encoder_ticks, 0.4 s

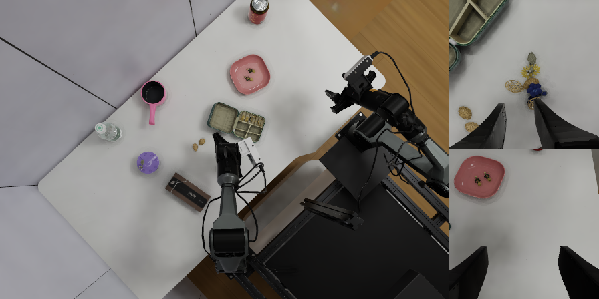R joints 0 30 -32 -1 55 1, 172 -305 230, 63 0 -78, -1 -100 -1, 68. L joints -42 105 -67 1 56 62, 248 81 91, -1 -1 -100, -97 25 0, 29. Camera 216 134 1436, 4 -5 -100, -69 -72 0
2053,2393,1688,2042,2672,2056,68,1576,3243,1290,2058,2688,2752,29

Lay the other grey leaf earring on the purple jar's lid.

2053,2393,1688,2042,2672,2056,69,1512,3306,1361,2069,2556,2702,30
